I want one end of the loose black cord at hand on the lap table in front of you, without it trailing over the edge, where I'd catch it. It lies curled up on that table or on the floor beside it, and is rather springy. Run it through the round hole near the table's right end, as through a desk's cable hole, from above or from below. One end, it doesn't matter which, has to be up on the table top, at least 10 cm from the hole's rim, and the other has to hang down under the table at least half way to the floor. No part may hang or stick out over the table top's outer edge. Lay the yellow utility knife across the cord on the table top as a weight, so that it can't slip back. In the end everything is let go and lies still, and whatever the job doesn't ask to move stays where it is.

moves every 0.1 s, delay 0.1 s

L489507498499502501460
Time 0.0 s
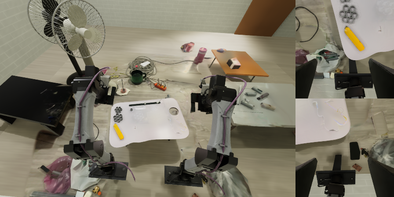C550 R578646347505589546599501489087 L438641360501588548599505491087

L478515495497504501460
L469521493497506501467
L467521493498509502488
L473518494499511502493
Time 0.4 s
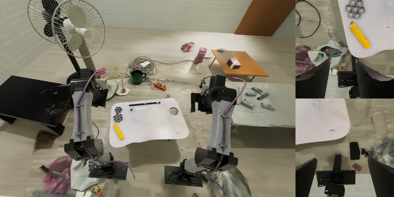C550 R578646347505589546599501489087 L429649358500591543600504491037

L474518494499512502500
L473520494500512502500
L470523494499512502500
L471525494498513502500
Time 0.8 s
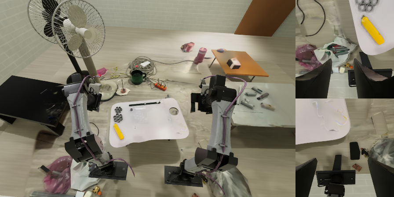C550 R578646347505589546599501489087 L419656356501592539599505485036

L471527496498513502500
L474528498498512501500
L475531497497512501500
L475532497497512501500
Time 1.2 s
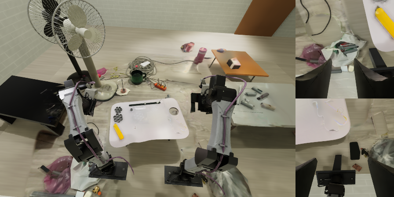C550 R578646347505589546599501489087 L409665354502593536597507477036

L474534497497511501500
L474536497497511501500
L475537496496511501500
L478533496497511500500
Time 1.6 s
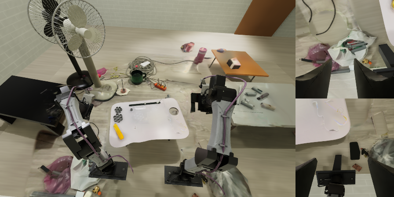C550 R578646347505589546599501489087 L400676353502595532595508469036

L479535497497511500500
L479537497497510501500
L479540496496510501500
L480541495495510500500
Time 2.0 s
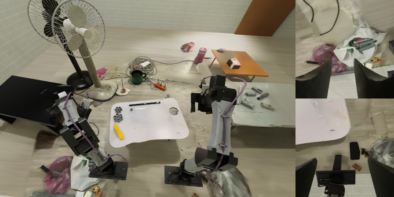C550 R578646347505589546599501489087 L394687353503596528592508462036

L479542494495510501500
L482538494496509501500
L483539493495509501500
L483540494495509502500
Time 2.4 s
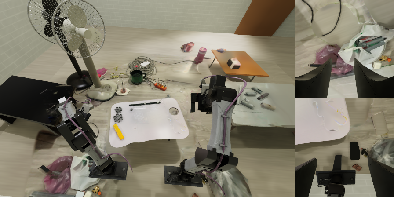C550 R578646347505589546599501489087 L388699352504597524589507455036

L483544494495509502500
L485545492494509501500
L486545492494509501500
L488541493494508501500
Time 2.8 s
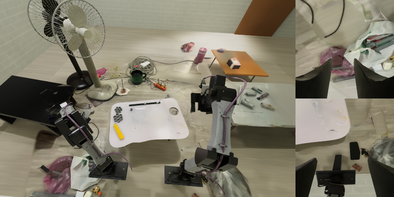C550 R578646347505589546599501489087 L382713352503598520585508448036

L490542492494508501500
L490543493495508501500
L490546492494508500500
L492547491494508500500
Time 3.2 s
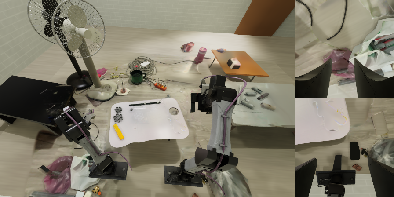C550 R578646347505589546599501489087 L379726352502599515581507442036

L493547492494508501500
L494542492494508501500
L495543492494508500500
L496544493494508501500
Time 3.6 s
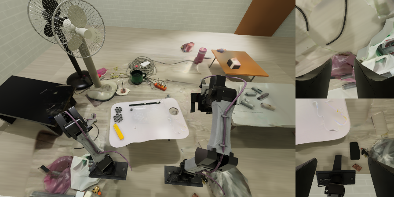C550 R578646347505589546599501489087 L377740351501599510577505437036

L496546494494508501500
L497545494494508501500
L497540496495508501500
L496533499496507501500
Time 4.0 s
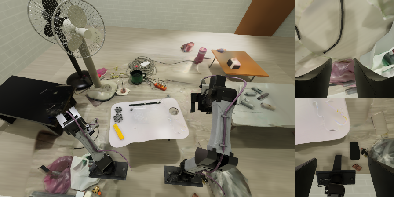C550 R578646347505589546599501489087 L377755349501600504573502432036

L494526502497506502500
L492515505499505502500
L493513506500505502500
L493512507500505502500
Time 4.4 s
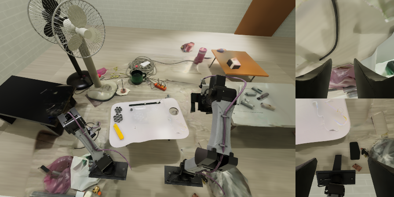C550 R578646347505589546599501489087 L376761348501600501571500430036

L494514506500504502500
L496514505499504502500
L496512505499504501500
L496512506499504501500
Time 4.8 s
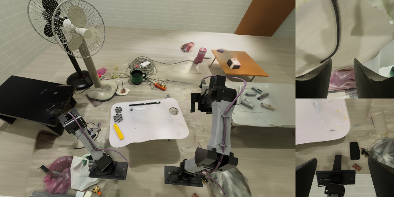C550 R578646347505589546599501489087 L376765348500600500570500429036

L496512506500504501500
L496511506500504502500
L497508505500504501500
L497505506500503501500
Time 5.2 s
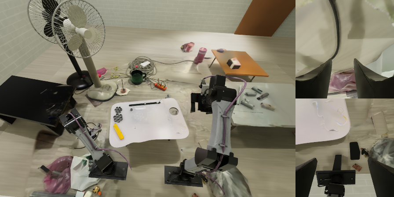C550 R578646347505589546599501489087 L376768348500600499569499428036

L496503506501503501500
L496503506
L497503505
L497503505
L498503504
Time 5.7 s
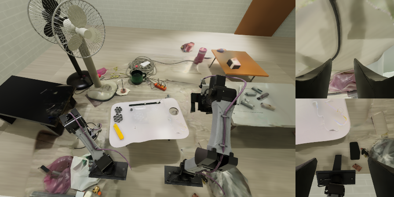C550 R578646347505589546599501489087 L375768348499600500568500427036

L499502503
L500501502
hold
hold
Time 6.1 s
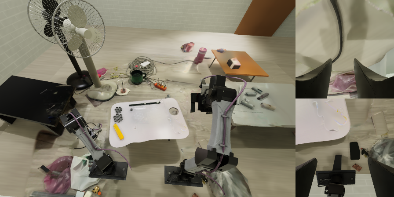C550 R578646347505589546599501489087 L375768349499600500567500426036

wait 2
L499512500
L499521501
L500521499
L502519497
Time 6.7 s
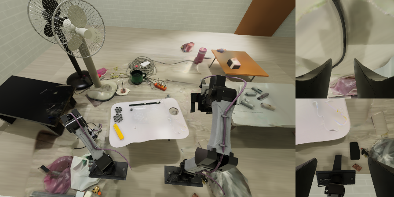C550 R578646347505589546599501489087 L375774349499600500567501426036

L499514500
L498513501
L500511499
L500510499
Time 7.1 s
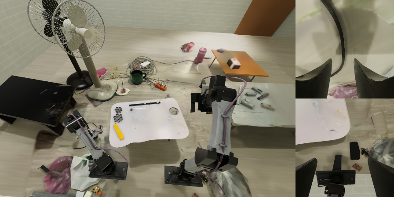C550 R578646347505589546599501489087 L374778350499600500567501426036

L500506499
L500506499
L499506499
L500508499
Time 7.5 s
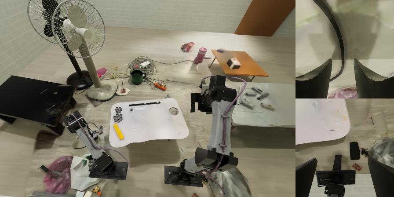C550 R578646347505589546599501489087 L374781350499600500567501426036

L501507498
L501505498
L502505497
L502505497
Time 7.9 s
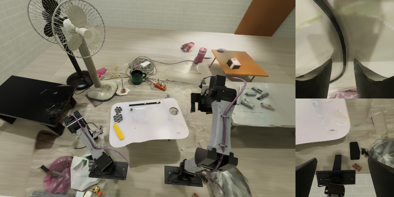C550 R578646347505589546599501489087 L374781350498600500567502426036

L502505497
L502505497
L503505497
L503505497
L503505497
L503505497
L503505497
L503505497
L503505497
L503505497
L502504498
L502503499
L502504498499500499464
L502504498499500499464
L502504500500500499484
L502503500501500499495
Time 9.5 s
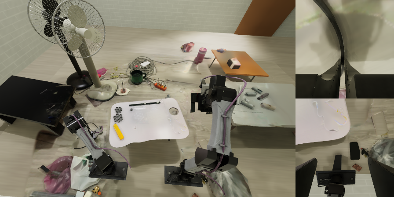C550 R578646347505589546599501489087 L373781350498600499567501426005

L503503500501500499495
L503503499501500498495
L503503499
L503503500
L504503500
L503503500
L503503500
L503503500
L504504500
L503503500
L503503500
L503503500
L503503500
L503503500
L503503500
L503492500
L503480500501499499495
L502461501503497501495
L500442503505494503495
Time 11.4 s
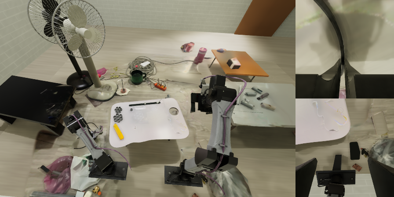C550 R578646347505589546599501489087 L375781349499600498567500426005

L493426508508491507495
L489420512510488509495
L492420509510486509495
L496422505509485508495
